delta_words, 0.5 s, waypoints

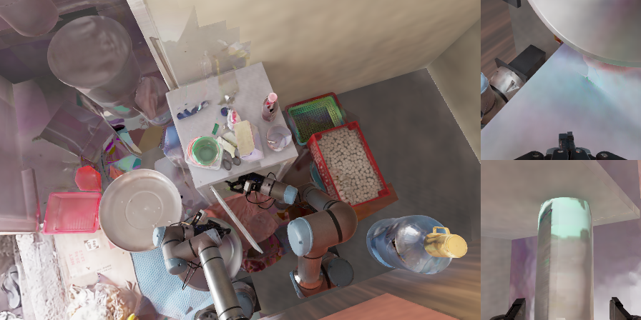R -54 1271 294, -92 13 38, -38 -1 -92, 86. L -52 1317 32, 86 51 8, -39 52 76, 1. Camera 1705, 0 96 26, 100 0 0

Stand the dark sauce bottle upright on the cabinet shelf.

R right 79 near 53 tipnear 11 ccw 6 tipright 5 open 1 L right 0 close 1
